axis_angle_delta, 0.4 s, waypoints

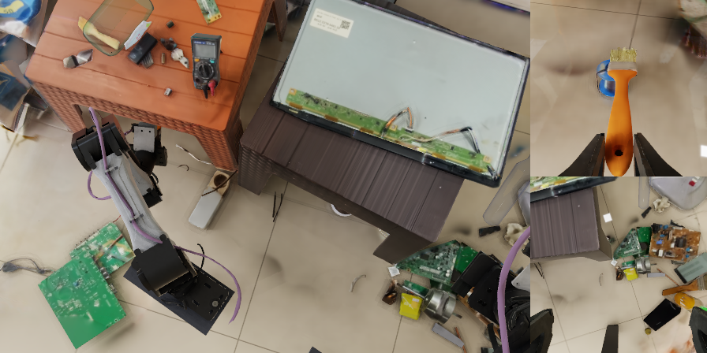R 271 -244 276, 45 0 -89, -1 -100 -1, 90. L 261 530 -250, 80 40 -45, 45 -89 2, 18. Camera 53 29 1021, 21 14 -97, 56 -83 0

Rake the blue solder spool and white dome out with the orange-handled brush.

right position: 0.0 0.0 0.0
left position: -0.6 0.8 0.7; rotation: 0.53 -0.84 0.13 1.7; gripper: 0.4
